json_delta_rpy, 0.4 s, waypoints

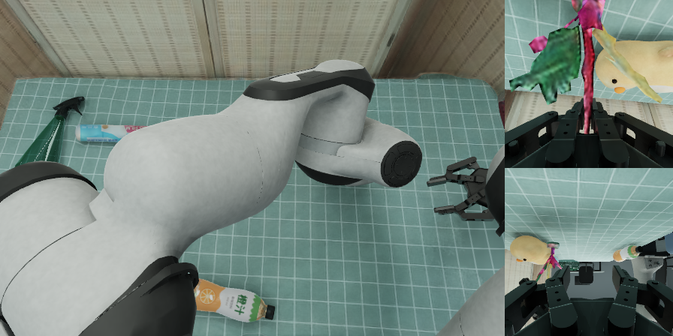R 361 -447 143, -2 91 -42, -100 -2 0, 51. L 537 -231 165, 64 9 -76, -13 99 0, 7. Camera 140 -45 880, 38 -1 -92, -4 -100 -1

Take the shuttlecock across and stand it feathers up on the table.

{"right": {"position": {"x": 13.1, "y": 154.8, "z": 9.0}, "rotation": {"roll": -0.5, "pitch": 0.0, "yaw": -0.1}}, "left": {"position": {"x": -44.9, "y": 54.4, "z": 48.2}, "rotation": {"roll": 0.0, "pitch": 0.3, "yaw": -11.4}}}
